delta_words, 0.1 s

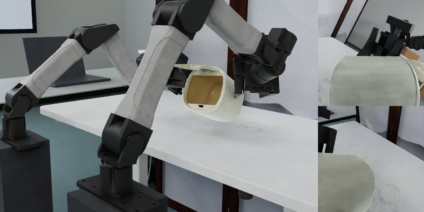R 257 219 1183, -12 34 93, 99 2 13, 72. L 108 222 1285, 75 -11 -65, -60 -51 -61, 68. Camera 336, 0 21 98, 100 0 0

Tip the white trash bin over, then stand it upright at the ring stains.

R left 23 down 9 away 15 tipaway 2 ccw 6 tipleft 2 open 2 L right 14 down 10 near 21 tipaway 11 cw 2 tipright 10 close 1
